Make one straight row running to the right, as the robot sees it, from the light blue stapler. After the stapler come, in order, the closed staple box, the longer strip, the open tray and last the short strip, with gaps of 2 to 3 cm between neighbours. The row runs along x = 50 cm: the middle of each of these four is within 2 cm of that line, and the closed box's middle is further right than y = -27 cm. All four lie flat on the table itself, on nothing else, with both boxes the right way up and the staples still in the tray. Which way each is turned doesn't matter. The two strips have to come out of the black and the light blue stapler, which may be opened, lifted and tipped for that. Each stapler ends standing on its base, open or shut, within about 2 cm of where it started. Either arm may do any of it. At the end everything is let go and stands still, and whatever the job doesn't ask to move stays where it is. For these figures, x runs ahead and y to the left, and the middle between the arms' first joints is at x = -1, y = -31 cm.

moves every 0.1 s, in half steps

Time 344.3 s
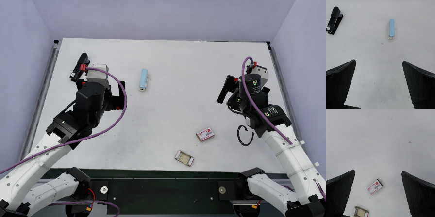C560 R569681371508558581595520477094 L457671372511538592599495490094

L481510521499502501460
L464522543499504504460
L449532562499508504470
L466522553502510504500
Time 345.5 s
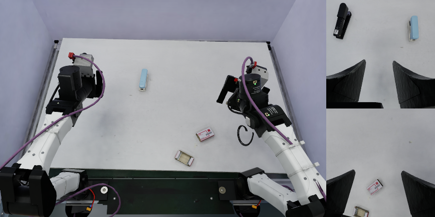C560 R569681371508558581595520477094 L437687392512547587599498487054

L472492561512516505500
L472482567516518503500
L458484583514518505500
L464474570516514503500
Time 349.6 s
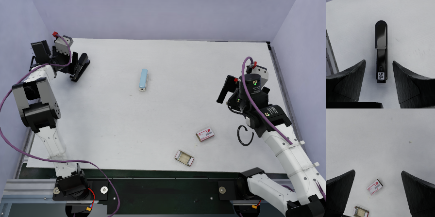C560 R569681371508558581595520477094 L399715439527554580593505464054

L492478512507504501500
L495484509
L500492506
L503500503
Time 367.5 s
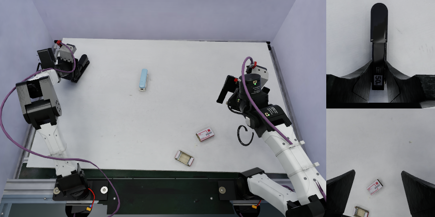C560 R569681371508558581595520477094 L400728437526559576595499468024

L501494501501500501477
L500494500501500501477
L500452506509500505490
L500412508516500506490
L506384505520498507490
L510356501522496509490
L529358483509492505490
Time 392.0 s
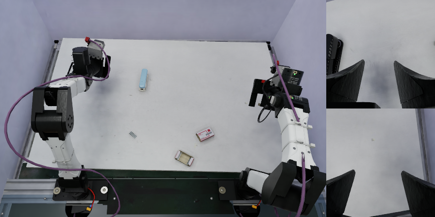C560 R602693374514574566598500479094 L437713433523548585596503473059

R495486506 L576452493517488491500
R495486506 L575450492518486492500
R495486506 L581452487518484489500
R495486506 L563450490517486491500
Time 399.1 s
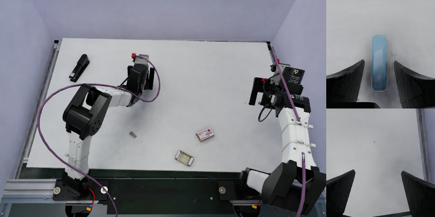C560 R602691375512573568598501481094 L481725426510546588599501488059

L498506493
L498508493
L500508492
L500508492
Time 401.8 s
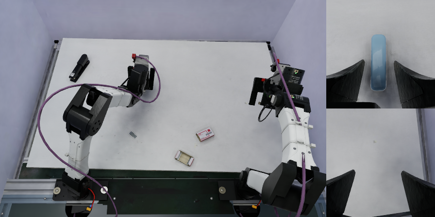C560 R602691375512573568598501481094 L481725426510546588599501488059

L497506492
L497502494
hold
hold
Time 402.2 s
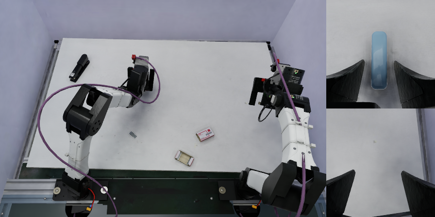C560 R602691375512573568598501481094 L480726425510547588599501488059

L499496499
L500496500
L500496500
L501496499
L501496499
L501496499
L500496500
L500496500
L500496500
L501496499
L500494500
L500494500
L500494500500502500460
L501494499501502499460
L503494500501502499460
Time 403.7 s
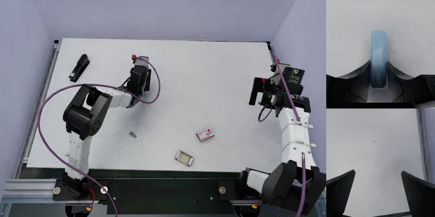C560 R602691375512573568598501481094 L480727425510547588599501488028

L503494500500502500472
L503494500500502500472
L503494500500502500472
L504456501508502497490
L507416504515502492490
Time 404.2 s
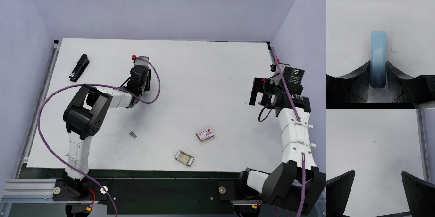C560 R602691375512573568598501481094 L480727425510547588599501488029

L507386501519500488490
L510358501522500485490
L515374484506496481490
L516408461486492482490
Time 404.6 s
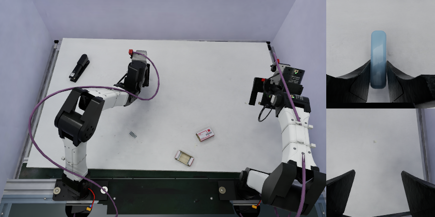C560 R602691375512573568598501481094 L481714423511544589599497489029

L515448441465488485490
L518464435457486485490
L515462433454482485490
L510460429454482485490
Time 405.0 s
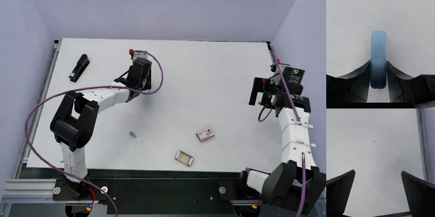C560 R602691375512573568598501481094 L483714413508562578600492496029

L512458424452482484490
L512458422452482484490
L514460419451484483490
L514462416451484483490
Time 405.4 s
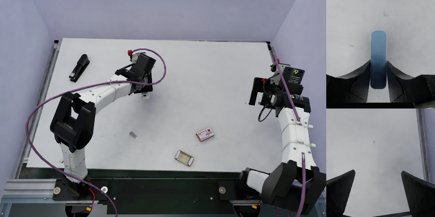C560 R602691375512573568598501481094 L484712402506579561599487507029

L513466414450484484490
L514470413447484484490
L515476411445484486490
L515484411443484486490
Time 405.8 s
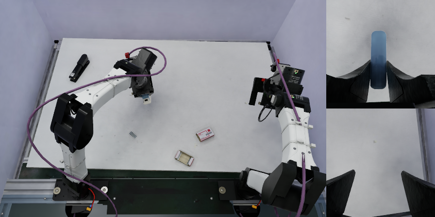C560 R602691375512573568598501481094 L486707391508590543597483518029

L515496409440484489490
L513502404437486489490
L513500404437486489490
L513496404438486488490
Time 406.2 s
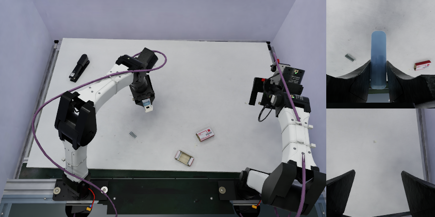C560 R602691375512573568598501481094 L487708380510598518595485529029

L516492407438484488490
L518494406438484488490
L519494407438484488490
L519496404438484488490
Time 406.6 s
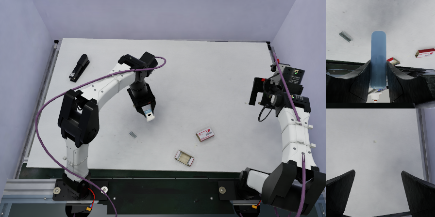C560 R602691375512573568598501481094 L489709368514599495592489538029

L519498404437484486490
L516502401436484488490
L512518400433486491490
L509526403433486491490
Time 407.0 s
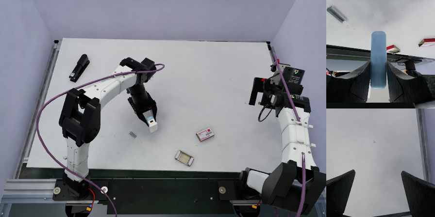C560 R602691375512573568598501481094 L491710358521594475589493546029

L508520426447488493490
L507522447462492495490
L507522468476494497490
L506524476481496497490
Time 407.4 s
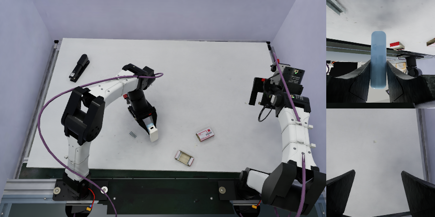C560 R602691375512573568598501481094 L492715352523590463587497549029

L503530479483496498490
L503526481484496497490
L505522483486496498490
L505518483486498498490
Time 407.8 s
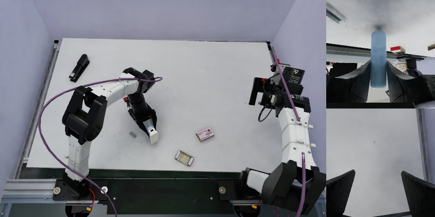C560 R602691375512573568598501481094 L492719352524590463587497549029

L505518483486498498490
L503520481484498499490
L502518480484498499490
L501516484486498501490
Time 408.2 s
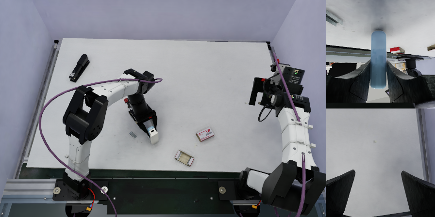C560 R602691375512573568598501481094 L492720352525589462587497550029

L499516486487498502490
L498516487487498502490
L498516487489498503490
L497516489489498503490
L498516487489498503490
L497516489489498503490
L498516487489498503490
L498516487489498503490
L498516487489498503490
L497516489489498503490
L497516489489498503490
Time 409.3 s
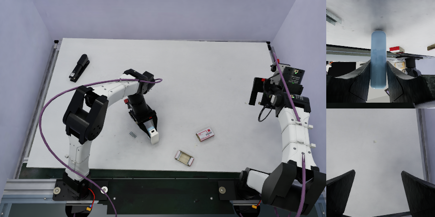C560 R602691375512573568598501481094 L493720351526588461586497551029

L497516489490498502490
L495516490492500503490
L494516492493500505490
L494516492493500505490
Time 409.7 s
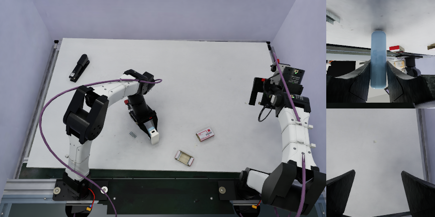C560 R602691375512573568598501481094 L493720351527588460586497551029

L494516492493500505490
L493516493493500505490
L494516492493500505490
L494516492493500505490
L494516492493500505490
L494516492493500505490
L494516492493500505490
L494514492493502505490
L493512493495502506490
L490510499505502512490
